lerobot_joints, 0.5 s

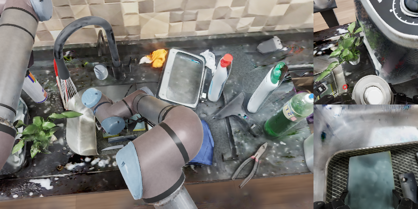R joints 120 -30 76 -126 -109 -54, 574 81 -158, 2 -36 -93, -100 5 -4, 72. L joints 85 -59 59 -68 -84 14, 618 411 257, -36 12 -93, 33 94 0, 58. Camera 96 -10 1003, 43 -4 -90, -9 -100 0
{"right_j1.pos": 120.2, "right_j2.pos": -30.3, "right_j3.pos": 76.5, "right_j4.pos": -125.7, "right_j5.pos": -109.3, "right_j6.pos": -54.1, "right_grip.pos": 82, "left_j1.pos": 84.9, "left_j2.pos": -58.8, "left_j3.pos": 58.7, "left_j4.pos": -67.8, "left_j5.pos": -84.4, "left_j6.pos": 14.0, "left_grip.pos": 66}

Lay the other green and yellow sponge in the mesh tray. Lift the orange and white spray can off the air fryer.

{"right_j1.pos": 120.1, "right_j2.pos": -30.0, "right_j3.pos": 76.4, "right_j4.pos": -125.9, "right_j5.pos": -109.4, "right_j6.pos": -54.2, "right_grip.pos": 43, "left_j1.pos": 84.9, "left_j2.pos": -58.8, "left_j3.pos": 58.7, "left_j4.pos": -67.8, "left_j5.pos": -84.4, "left_j6.pos": 14.0, "left_grip.pos": 21}
